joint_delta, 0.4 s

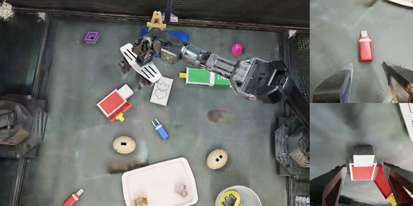R joints -24 49 -39 22 72 104, 167 104 57, -28 26 -93, -69 -72 0, 51. L joints -81 34 16 40 89 -151, -259 293 37, 66 -56 -51, -65 -76 -1, 42. Camera -149 16 1015, 25 1 -97, 7 -100 1

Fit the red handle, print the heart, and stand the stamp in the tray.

R500500500500500500501 L537507552535449477501
